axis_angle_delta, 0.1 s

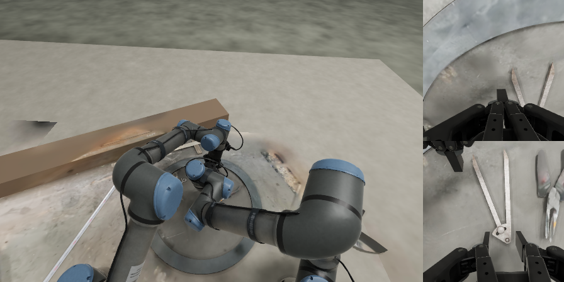R 430 -11 49, 22 -15 -96, -58 -82 0, 37. L 563 -25 37, -25 18 -95, -57 -82 0, 0. Camera -44 -27 977, 66 0 -75, 4 -100 3

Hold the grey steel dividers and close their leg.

right position: -0.1 0.0 -1.0; rotation: -0.89 0.45 -0.01 0.2; gripper: 3.7
left position: -0.1 0.1 -1.0; rotation: 0.42 0.91 -0.03 0.1; gripper: 0.0
